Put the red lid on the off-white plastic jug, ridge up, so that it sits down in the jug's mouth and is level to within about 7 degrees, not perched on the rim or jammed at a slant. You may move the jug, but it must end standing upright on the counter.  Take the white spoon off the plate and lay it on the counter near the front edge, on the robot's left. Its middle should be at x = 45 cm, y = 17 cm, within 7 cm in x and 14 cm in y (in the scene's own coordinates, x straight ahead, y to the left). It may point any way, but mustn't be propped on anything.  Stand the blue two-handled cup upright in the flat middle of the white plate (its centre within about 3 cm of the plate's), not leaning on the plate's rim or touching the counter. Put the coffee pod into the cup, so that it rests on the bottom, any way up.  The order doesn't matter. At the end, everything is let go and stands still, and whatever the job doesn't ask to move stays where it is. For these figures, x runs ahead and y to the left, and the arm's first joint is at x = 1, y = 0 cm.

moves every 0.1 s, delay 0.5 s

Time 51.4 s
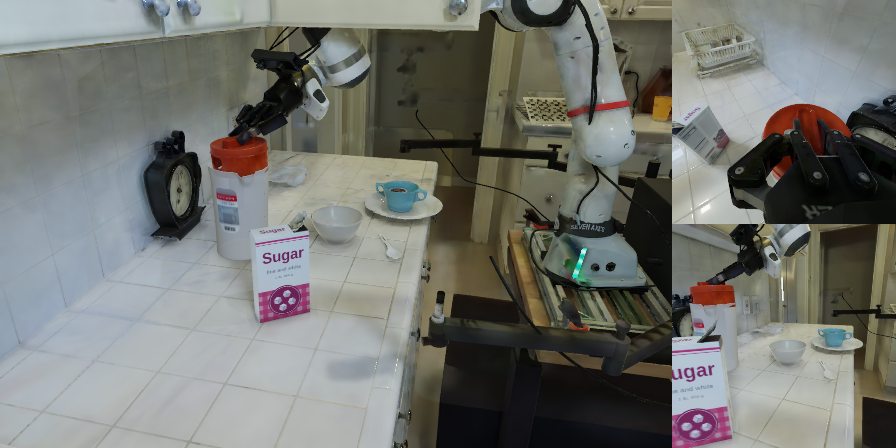C524 R445566504438547437429502570027e596499532

R496511499
R496511500
R496511500
R496511500
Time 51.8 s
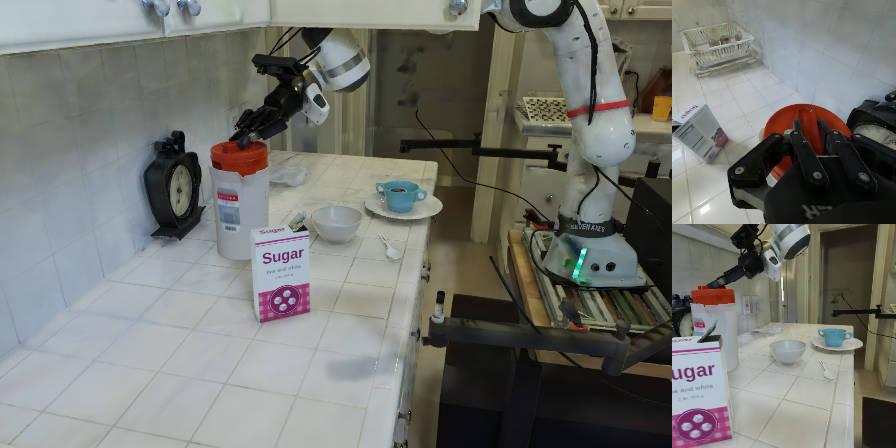C524 R445569504438547437430502571027e595499533

R496512500
R496511500
R496508500
R496507501
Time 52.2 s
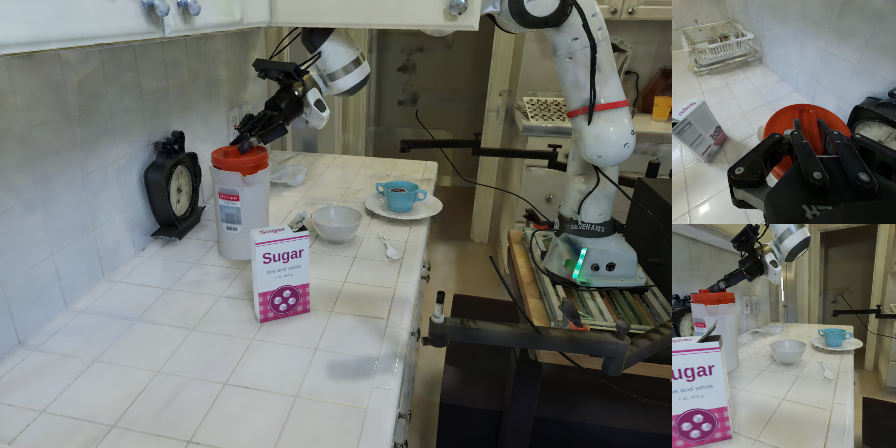C524 R445571504438547437430502571027e595500533

R496506501
R496506502
R497506501
R498504501
